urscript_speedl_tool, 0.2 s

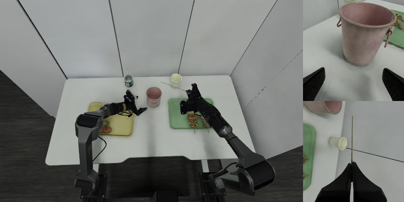R 204 762 501, -23 48 84, -20 -87 45, 1. L -53 984 558, 72 51 47, 56 -4 -82, 98. Camera 1034, 1 86 50, 100 -2 0

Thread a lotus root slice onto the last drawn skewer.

speedl(in_tool([0.037, -0.075, -0.003, -0.28, 0.40, 0.33]), a=5) # right
rq_move(255) # right
speedl(in_tool([-0.024, -0.025, -0.047, 0.57, -0.28, -0.23]), a=5) # left
rq_move(0) # left
